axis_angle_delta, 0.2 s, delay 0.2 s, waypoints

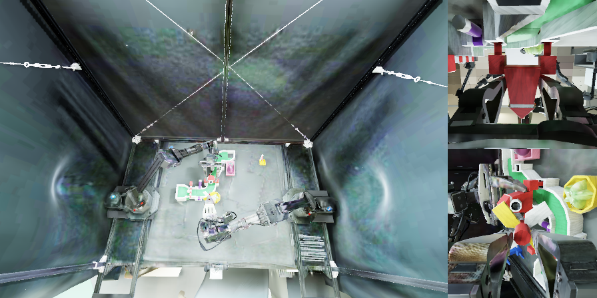R -2 64 165, 86 0 -51, -51 0 -86, 18. L 131 61 98, -96 2 -26, -2 -100 0, 42. Camera -234 9 1226, 45 -1 -90, 2 -100 2

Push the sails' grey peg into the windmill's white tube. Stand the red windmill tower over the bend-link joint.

right position: 0.1 0.1 0.7; rotation: 0.72 0.65 -0.25 1.0; gripper: 0.0
left position: 0.0 0.2 -1.8; rotation: 0.89 0.42 0.18 1.5; gripper: 0.0
